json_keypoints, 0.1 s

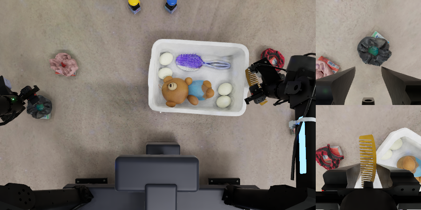R 384 -340 147, 16 5 -99, -44 90 -3, 35. L 324 459 121, 8 5 -100, -59 81 -1, 52. Camera 304 16 853, 2 -1 -100, 1 -100 2
{"right": {"points": [364.4, -346.6, 265.3, 396.1, -365.2, 147.7, 371.5, -315.5, 146.3]}, "left": {"points": [314.4, 453.5, 240.4, 302.5, 488.3, 120.6, 344.9, 430.0, 121.1]}}

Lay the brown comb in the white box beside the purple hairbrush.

{"right": {"points": [395.6, -295.9, 274.6, 423.8, -289.7, 157.7, 408.5, -276.9, 156.4]}, "left": {"points": [314.1, 453.5, 240.4, 301.8, 488.9, 120.6, 345.1, 429.5, 121.2]}}
